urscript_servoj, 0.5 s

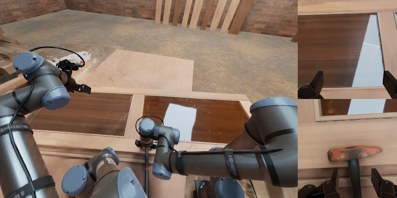R joints -10 -91 -125 -54 86 82, 218 35 82, 6 -1 -100, -4 -100 0, 52. L joints -46 -53 -110 -85 70 41, 373 412 410, 50 -1 -87, -2 -100 -1, 87. Camera -99 18 882, 69 3 -72, 6 -100 2
servoj([-0.1699, -1.5859, -2.1775, -0.9419, 1.5038, 1.4306]) # right
rq_move(105) # right
servoj([-0.7993, -0.9197, -1.9257, -1.4790, 1.2182, 0.7154]) # left
rq_move(1) # left

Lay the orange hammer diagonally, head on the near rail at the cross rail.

servoj([-0.1207, -1.5677, -2.2307, -0.9019, 1.5002, 1.3202]) # right
